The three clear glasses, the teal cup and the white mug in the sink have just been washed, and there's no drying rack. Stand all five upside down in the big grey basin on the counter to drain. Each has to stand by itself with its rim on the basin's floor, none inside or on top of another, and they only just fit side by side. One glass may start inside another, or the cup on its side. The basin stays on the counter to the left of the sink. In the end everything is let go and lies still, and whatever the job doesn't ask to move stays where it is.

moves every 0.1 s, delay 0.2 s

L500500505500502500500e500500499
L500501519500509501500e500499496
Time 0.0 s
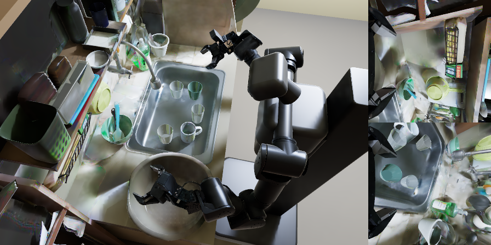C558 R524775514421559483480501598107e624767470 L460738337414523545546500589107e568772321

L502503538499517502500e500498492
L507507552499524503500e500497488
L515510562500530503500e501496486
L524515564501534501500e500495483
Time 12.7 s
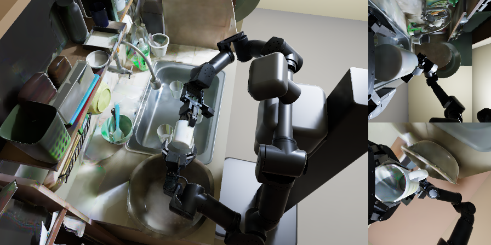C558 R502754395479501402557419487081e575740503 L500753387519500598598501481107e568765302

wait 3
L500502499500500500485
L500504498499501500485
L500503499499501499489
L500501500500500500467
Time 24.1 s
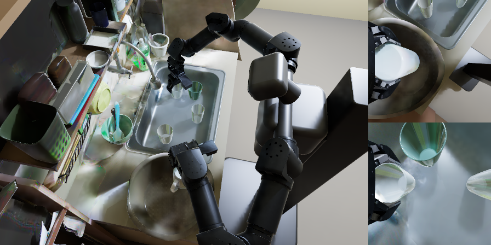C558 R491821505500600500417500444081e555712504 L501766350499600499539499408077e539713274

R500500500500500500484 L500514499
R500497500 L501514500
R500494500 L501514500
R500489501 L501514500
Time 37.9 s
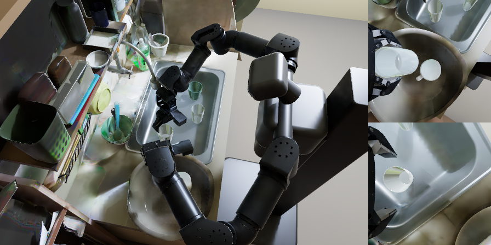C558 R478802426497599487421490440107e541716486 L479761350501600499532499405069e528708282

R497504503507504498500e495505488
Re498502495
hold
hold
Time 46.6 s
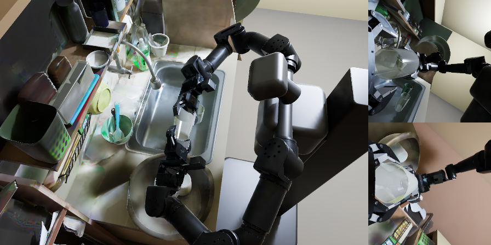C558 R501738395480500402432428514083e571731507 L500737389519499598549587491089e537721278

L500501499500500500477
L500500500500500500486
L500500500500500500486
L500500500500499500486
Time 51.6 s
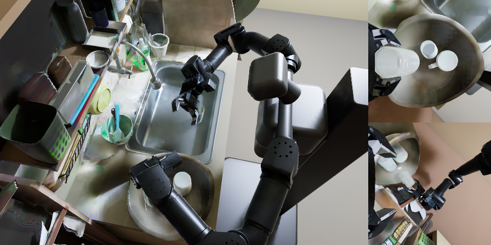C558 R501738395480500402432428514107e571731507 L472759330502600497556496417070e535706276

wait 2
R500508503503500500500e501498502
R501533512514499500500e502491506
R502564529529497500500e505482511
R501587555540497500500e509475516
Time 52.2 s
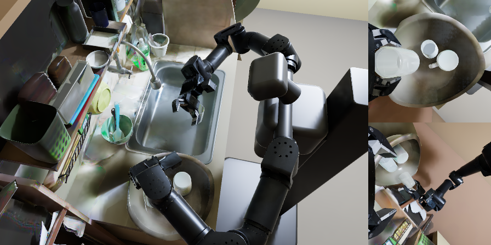C558 R502744396481508402432427507107e572729509 L472759330502600496556496417070e535706276

R501598585547499498500e513470518
R504598616552501495500e518467519
R509584640553504492500e522467519
R515563652550506491500e525469516
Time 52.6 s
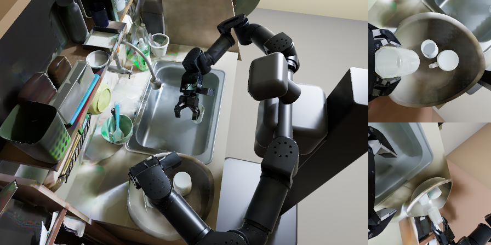C558 R505784428487568428430442458107e576719514 L472759330502600496556496417070e535706276

R522540648545508490500e525474513
R526522630538509490500e524480510
R525508598527508492500e519486507
R517501560516506495500e513491504
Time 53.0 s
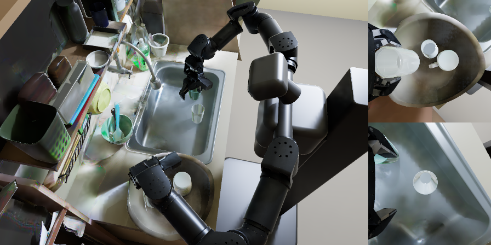C558 R514805487496599486420489441107e584710520 L472759330502600496556496417070e535706276

R506498525506503498500e506496502
R500498505
hold
hold
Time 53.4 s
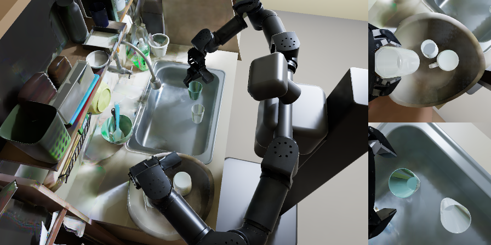C558 R518805501500600500417500444107e588707521 L472759330502600496556496417070e535706276

hold
R500510501e497503499
R500530501e489510496
R502537500e486512495
R505523499e492507497
R502507499
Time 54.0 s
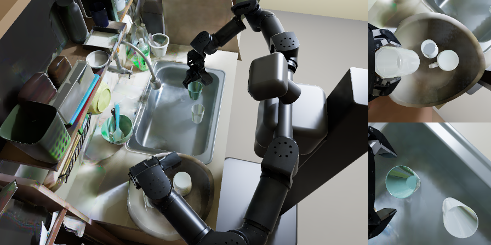C558 R518814502500600500417500444107e586709520 L472759330502600496556496417070e535706276

hold
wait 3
R500505500 L500505500
R500509500 L500510500
R501511500 L501514500
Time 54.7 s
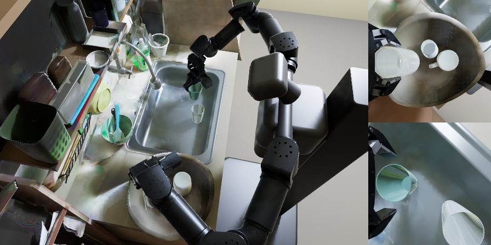C558 R518816502500600500417500444107e584711519 L472759330501600496556496417070e535706276

R501510500 L502515499
R501506500500500500463 L502514499
R500503500500500501463 L502514499
R500501500500500500471 L501514499
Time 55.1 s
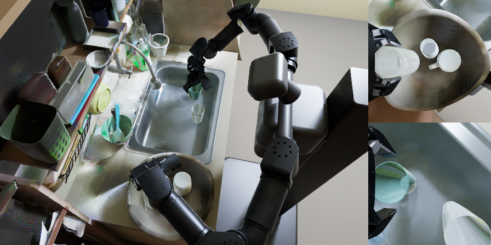C558 R518819502500600500417500444099e583712519 L472764330501600496556496417070e535707276

R501500500500500500485 L501514499
R501500500500500500485 L501514500
R501500500500500500485 L502514500
R501497500 L502514500e499498501
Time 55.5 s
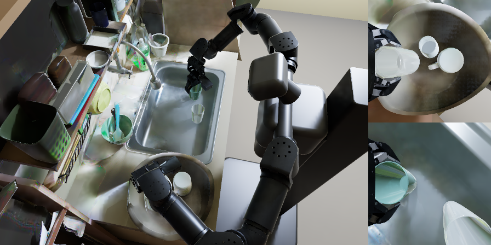C558 R518819502499600500417499444085e583712519 L472769329501600496556496417070e535708276

R501494500 L501514500e498498501
R500489501 L500513499
R498485501 L500512500
R497484500 L501513500
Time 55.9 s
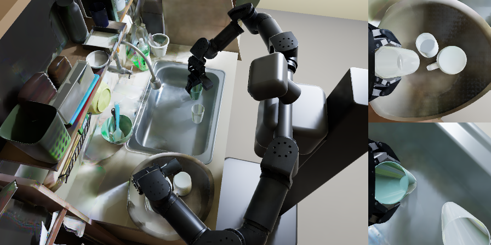C558 R519818502500600500417500444086e584711519 L472775329501600496556496417070e535708276

R497484499 L501514500
R498484500 L501514500
R498485500 L501514500
R498485500 L501514499
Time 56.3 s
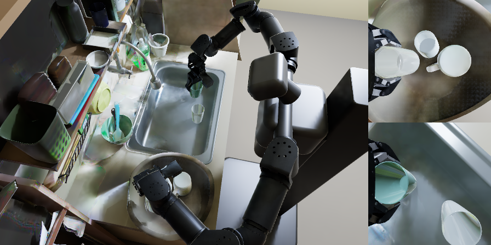C558 R519812502500600500417500444086e586709520 L472780329501600496556496417070e534709277

R498484499 L501514499
R497484499 L501514500
R497484499 L502513500
R497484498 L502512500
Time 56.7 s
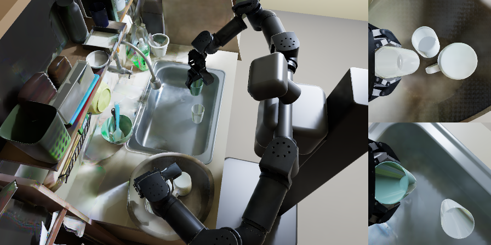C558 R519807501500600500417500444086e588707521 L472785329501600496556496417070e534711278

R498485497 L501510500
R497485496498500501490 L501506500
R497485495497500501490 L501503500
R497485495496500501490 L500501500500500500516
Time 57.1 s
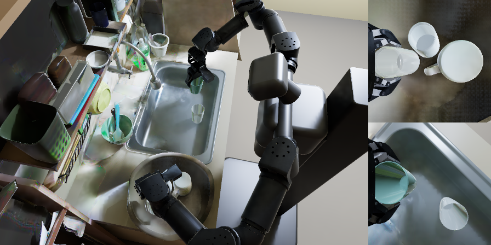C558 R518801500500600498417499444086e590706522 L472788329502600496556496417070e534712278

R497486493495500502490 L500501500500500500516
R497487494496500502490 L501501500500500500513
R497487492495500502490
R496485487493500502490 L501494500
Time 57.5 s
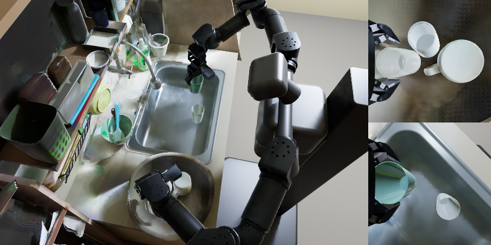C558 R518797498499600493417495444086e592705522 L472788329502600496556496417085e534712278

R495483483492500503490 L500487500
R493475472487500504490 L499476500
R492469463483500504490 L499468501
R490466460481500505490 L500465506502500500500
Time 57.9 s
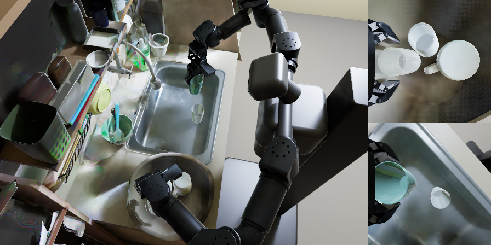C558 R517790489496598479417485446086e593704522 L473784329503600496556495417085e534711277

R490466459481500505490 L502466512505500500500
R492469463483500505490 L505471519512500499521
R493471466485499505490 L509474525517499498521
R494473469486499504490 L510477526519499497516
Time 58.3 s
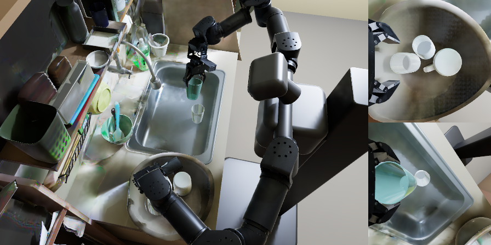C558 R514778473490588454419466453086e594703522 L475772335504600505556502417090e535708276

R493474470486500503490 L511478527519500497500
R493475469486500503490 L511479527519500497500
R494476468486499504490 L512479527519500497500
R495476468486499504490 L512480527519500497500
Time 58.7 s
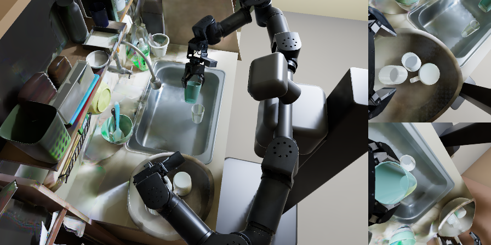C558 R511767460487576437420454461086e594703522 L479762347509594533557523421107e538706274

R496476469486500503490 L513480527519500497500
R496476469486500503490 L513480527518500496500
R496476468486499503490 L513480527518500496500
R496476468486499503490 L512480527519500497500
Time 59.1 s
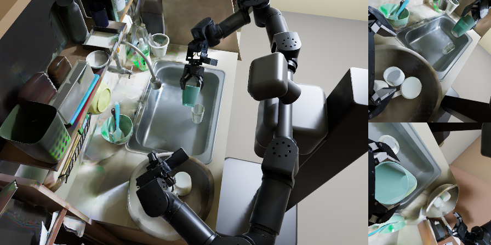C558 R509757448483561423423443472086e592703522 L484754359513580558559541430107e541706272

R495476468486499503490 L513481526519500497500
R496476468486499503490 L513481527519500496500
R496475468486499503490 L514481527519500496500
R497475468486499503490 L514481527519501496500
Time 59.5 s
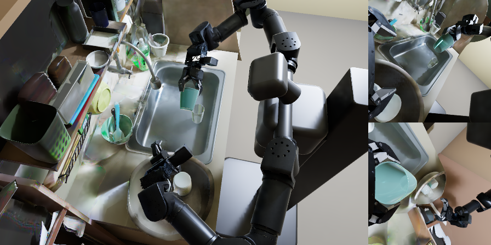C558 R507748435481543412425435484086e588705521 L489744371516559579561557445107e541707272

R496476468486499503490 L515482528518501496500
R497476468486499503490 L514482528518501495500
R497476468486499503490 L515481528519501495500e496517506
R497475468486499503490 L514482528519500496500e495519507
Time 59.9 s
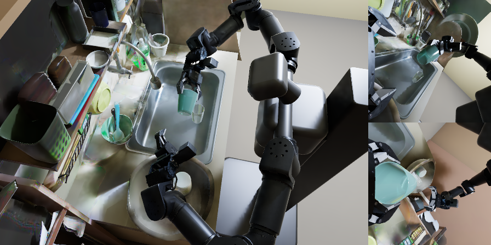C558 R505738423479524405428430498086e582707519 L494735382518534592564567462107e540710273

R497475468486499503490 L515481528520500496500
R497477470488499502490 L514482527517501496500
R497478471491499502490 L513484525514501497500
R498484480495500501490 L509488517508501498500
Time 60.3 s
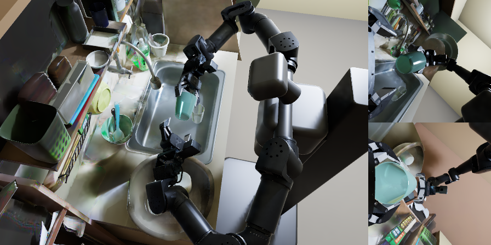C558 R503728411479505402431428511086e576709517 L498727394519507598568571482107e538716276

R500490488 L507494509
R500495496 L502497504
R500496498 L501497502
R500497499
